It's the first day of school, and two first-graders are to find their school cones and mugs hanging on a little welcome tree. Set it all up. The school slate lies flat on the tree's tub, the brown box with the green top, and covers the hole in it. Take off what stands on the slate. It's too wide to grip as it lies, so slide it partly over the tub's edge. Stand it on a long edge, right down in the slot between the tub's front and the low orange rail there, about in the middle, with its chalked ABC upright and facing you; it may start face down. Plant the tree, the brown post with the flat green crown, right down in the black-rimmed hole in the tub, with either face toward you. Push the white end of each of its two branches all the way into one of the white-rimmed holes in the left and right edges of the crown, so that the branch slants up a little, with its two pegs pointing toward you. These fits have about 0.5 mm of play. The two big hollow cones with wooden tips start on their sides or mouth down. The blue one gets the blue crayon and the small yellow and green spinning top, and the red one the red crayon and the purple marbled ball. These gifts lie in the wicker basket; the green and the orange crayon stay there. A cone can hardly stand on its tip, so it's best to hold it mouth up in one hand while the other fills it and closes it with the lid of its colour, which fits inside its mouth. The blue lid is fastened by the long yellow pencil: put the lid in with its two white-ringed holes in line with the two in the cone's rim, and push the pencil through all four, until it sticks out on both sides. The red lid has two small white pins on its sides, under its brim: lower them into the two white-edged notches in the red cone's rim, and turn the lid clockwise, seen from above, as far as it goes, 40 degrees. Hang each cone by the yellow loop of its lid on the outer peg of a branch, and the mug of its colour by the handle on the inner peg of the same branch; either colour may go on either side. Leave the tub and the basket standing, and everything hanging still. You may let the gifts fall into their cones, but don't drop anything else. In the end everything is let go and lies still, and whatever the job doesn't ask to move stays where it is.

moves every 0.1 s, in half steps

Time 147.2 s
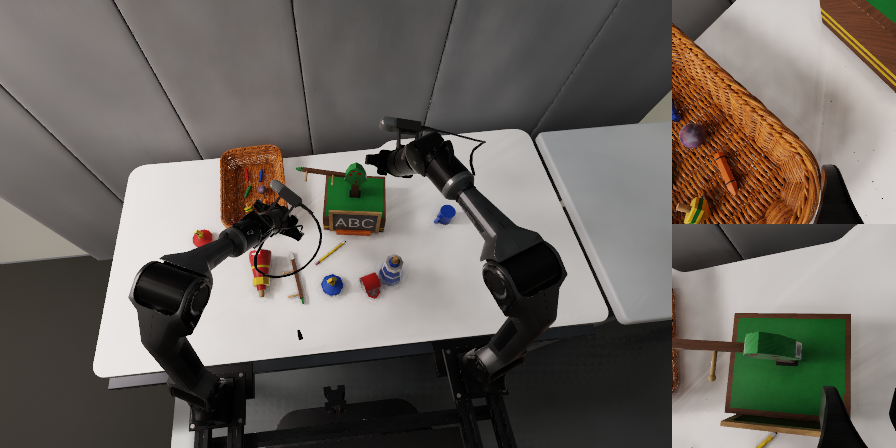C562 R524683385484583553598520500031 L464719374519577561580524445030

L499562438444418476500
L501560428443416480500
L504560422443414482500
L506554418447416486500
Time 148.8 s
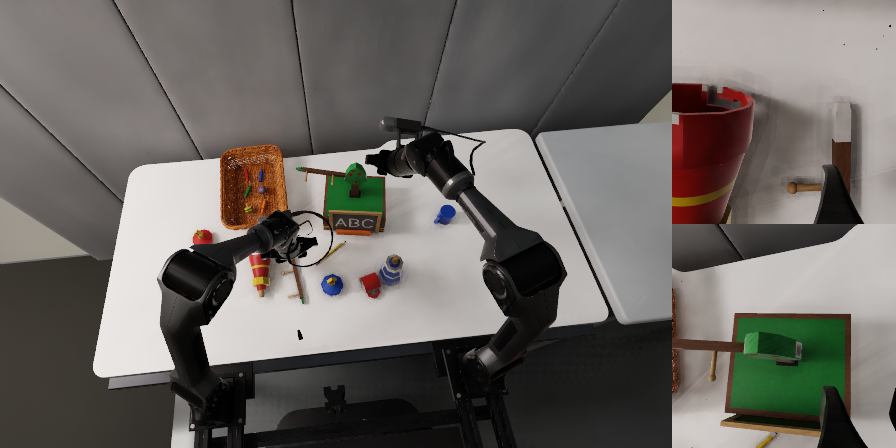C562 R524683385484583553598520500031 L465735351495599515596500528030

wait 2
L500512502
L500524504
L500538506
L497546510
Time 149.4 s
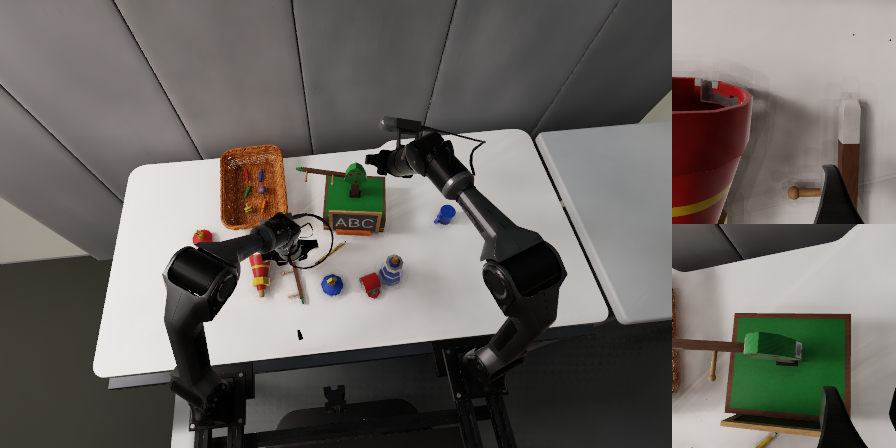C562 R524683385484583553598520500031 L465739350495599513596501529030

L497544512
L493542510
L491532507
L490524505
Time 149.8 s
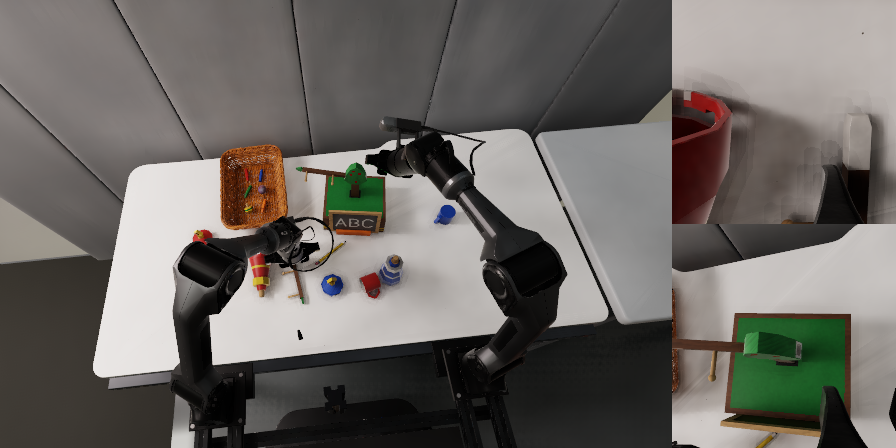C562 R524683385484583553598520500031 L466745351495599513596501529030

L490512505
L490506503
L490504503
L492504503
